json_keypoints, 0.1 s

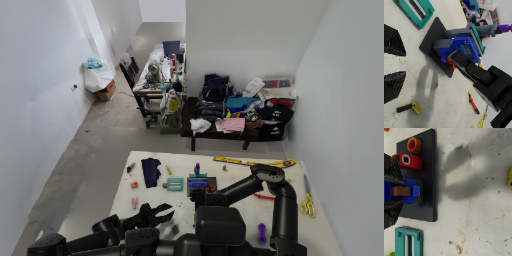R 362 59 85, 50 4 -87, -7 100 0, 24. L 242 193 98, 51 -71 -49, -79 -61 6, 25. Camera -62 75 1182, 63 3 -77, 7 -100 1
{"right": {"points": [301.9, 54.3, 189.2, 363.2, 37.1, 85.2, 360.1, 80.5, 85.4]}, "left": {"points": [180.3, 277.6, 155.9, 224.2, 179.0, 98.9, 259.6, 206.3, 96.4]}}

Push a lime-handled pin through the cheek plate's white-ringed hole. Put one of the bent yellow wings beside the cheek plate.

{"right": {"points": [292.5, 53.0, 205.8, 353.8, 35.3, 101.7, 350.8, 79.5, 101.9]}, "left": {"points": [140.3, 220.2, 144.1, 181.2, 129.4, 73.3, 216.4, 159.2, 70.5]}}
